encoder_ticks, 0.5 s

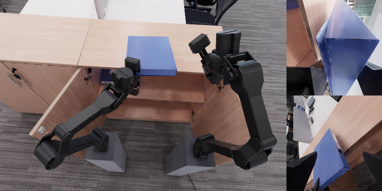R joints 21 68 94 -64 6 63, 290 -160 664, 78 17 -60, -38 -63 -68, 86. L joints -37 57 39 0 -16 -100, 308 80 540, 90 -32 -29, 30 -1 95, 32. Camera -169 47 1152, 48 1 -88, 6 -100 2
2282,2820,3119,1323,2121,2765,86,1630,2691,2496,2044,1864,909,32

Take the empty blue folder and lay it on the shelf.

2354,2790,3082,1341,2146,2950,86,1597,2726,2634,1880,1861,858,0
